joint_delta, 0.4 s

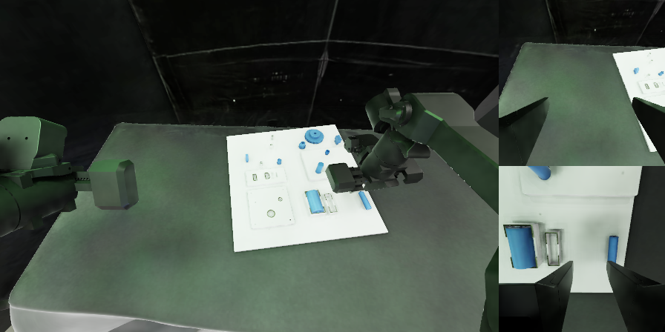R joints 1 126 113 -75 0 -9, 434 -241 83, 3 1 -100, 18 -98 0, 35. L joints 1 70 74 -45 0 -1, 350 252 267, 75 1 -67, 2 -100 1, 86. Camera 175 -7 540, 57 6 -82, 5 -100 -4

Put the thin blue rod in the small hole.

R447521457564503442499
